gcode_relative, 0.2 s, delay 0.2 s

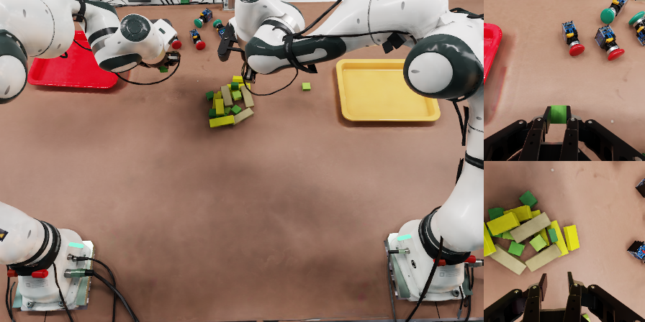R 542 -58 105, 10 -3 -99, 95 -28 11, 36. L 617 255 77, 43 2 -90, 5 -100 0, 26. Camera -179 -14 1016, 41 0 -91, -2 -100 -1

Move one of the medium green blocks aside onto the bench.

T1 G91 G1 X-1.3 Y9.7 Z1.5 A-0.4 B-0.8 C2.5 S36.2
T2 G91 G1 X1.2 Y3.1 Z-11.0 A-0.1 B-0.1 C-0.1 S0.0
